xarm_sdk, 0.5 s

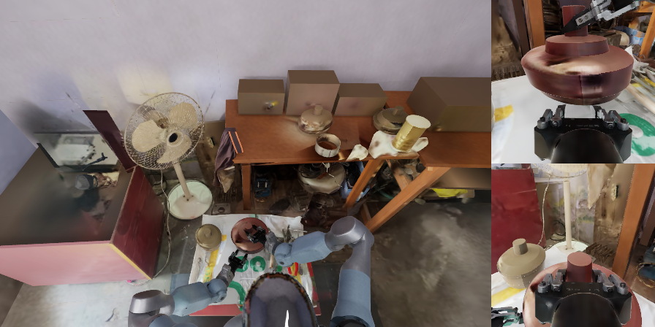R 579 19 163, 72 54 -45, 60 -80 1, 45. L 505 49 37, 78 -48 -40, -53 -85 0, 44. Camera -41 58 1379, 68 -4 -74, -7 -100 -1
right.set_servo_cartesian([578.8, 19.4, 163.3, 178.5, -63.5, 38.5])
right.set_gripper_position(369)
left.set_servo_cartesian([504.9, 48.6, 37.4, -179.3, -66.5, -32.5])
left.set_gripper_position(364)

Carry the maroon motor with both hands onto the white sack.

right.set_servo_cartesian([573.0, 31.1, 158.0, 179.7, -64.8, 38.9])
right.set_gripper_position(0)
left.set_servo_cartesian([522.2, 41.5, 49.0, -179.9, -69.5, -31.6])
left.set_gripper_position(363)
